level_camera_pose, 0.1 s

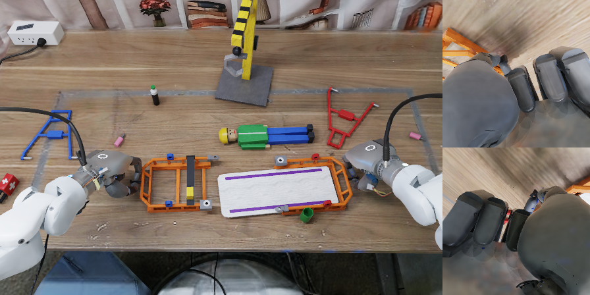R 321 840 418, 11 99 1, 5 0 -100, 4, tips -29 -162 221, -27 -172 222, -10 -145 132, 11 -149 125, 27 -153 115. L -204 835 406, 25 97 2, -8 0 100, 4, tips -22 158 228, -24 169 229, -4 146 139, 19 148 135, 33 153 123. Camera 879, 0 86 52, 100 0 0
R580710354511599501505500400004t500500500i500500500m500500500r500500500l500500500 L449709352525597502492500600004t500500500i500500500m500500500r500500500l500500500

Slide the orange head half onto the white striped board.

R580710354511599501505500400000 L450708349525597502491500600000
